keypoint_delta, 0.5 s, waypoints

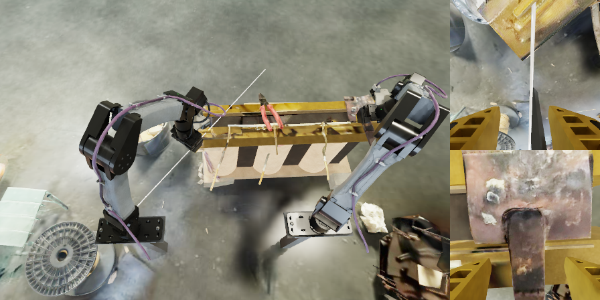R 567 818 553, 1 96 29, 100 -1 0, 65. L -123 819 442, 0 100 2, 80 2 -60, 42. Camera 854, 1 89 45, 100 -1 0

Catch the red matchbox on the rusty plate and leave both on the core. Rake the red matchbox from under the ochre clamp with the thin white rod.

R501499501503500500494501501 L499503498504498491497500497
